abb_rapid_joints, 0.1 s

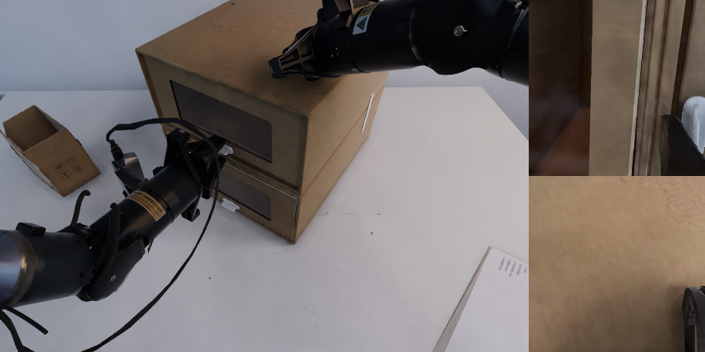R joints 31 98 -91 6 22 -5, 453 5 293, 72 49 -49, 56 -83 0, 0. L joints -23 98 -35 12 -52 -95, 405 116 168, 86 -48 -15, 13 -7 99, 26. Camera 82 40 485, 66 1 -76, -1 -100 -2
T_ROB_R: MoveAbsJ [30.7,98.0,-91.1,6.0,22.2,-4.7], vmax, fine, tool0;
T_ROB_R: g_MoveTo 0.0;
T_ROB_L: MoveAbsJ [-23.4,97.5,-34.5,11.8,-52.0,-94.9], vmax, fine, tool0;
T_ROB_L: g_MoveTo 26.2;

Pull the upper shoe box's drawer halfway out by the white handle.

T_ROB_R: MoveAbsJ [30.7,98.5,-91.0,5.8,23.4,-4.6], vmax, fine, tool0;
T_ROB_L: MoveAbsJ [-23.5,97.6,-34.4,11.7,-52.0,-94.9], vmax, fine, tool0;
T_ROB_L: g_MoveTo 25.7;
